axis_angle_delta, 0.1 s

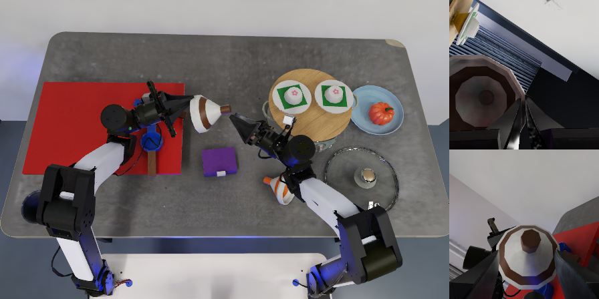R 391 -58 261, 60 80 9, 51 -29 -81, 50. L 437 60 273, 29 -94 17, 49 30 82, 3. Camera -1 -3 993, 38 -3 -92, -1 -100 3

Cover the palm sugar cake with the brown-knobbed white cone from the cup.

right position: 1.1 0.9 0.0; rotation: -0.06 0.30 -0.95 0.8
left position: 0.0 0.0 0.0; rotation: 0.19 0.90 0.40 0.1; gripper: 0.0
